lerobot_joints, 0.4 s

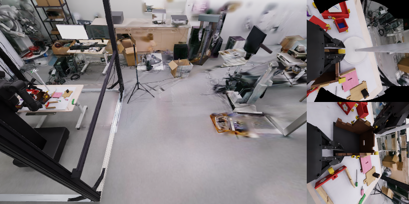R joints 10 -14 54 -99 -39 3 -71, 291 -56 42, 68 -22 -70, -30 -95 0, 24. L joints -33 20 -47 -94 83 58 58, 473 21 119, 46 -14 -87, -31 -95 -1, 27. Camera -1253 -1711 1713, 67 -1 -74, -2 -100 0
{"right_j1.pos": 10.1, "right_j2.pos": -13.8, "right_j3.pos": 53.8, "right_j4.pos": -99.2, "right_j5.pos": -38.6, "right_j6.pos": 3.1, "right_j7.pos": -70.8, "right_grip.pos": 23, "left_j1.pos": -33.0, "left_j2.pos": 20.1, "left_j3.pos": -47.4, "left_j4.pos": -93.6, "left_j5.pos": 82.7, "left_j6.pos": 57.9, "left_j7.pos": 58.4, "left_grip.pos": 25}

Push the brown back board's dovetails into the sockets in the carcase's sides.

{"right_j1.pos": 10.1, "right_j2.pos": -13.8, "right_j3.pos": 53.8, "right_j4.pos": -99.2, "right_j5.pos": -38.6, "right_j6.pos": 3.1, "right_j7.pos": -70.8, "right_grip.pos": 24, "left_j1.pos": -33.0, "left_j2.pos": 19.9, "left_j3.pos": -47.3, "left_j4.pos": -93.5, "left_j5.pos": 82.7, "left_j6.pos": 57.4, "left_j7.pos": 58.5, "left_grip.pos": 31}
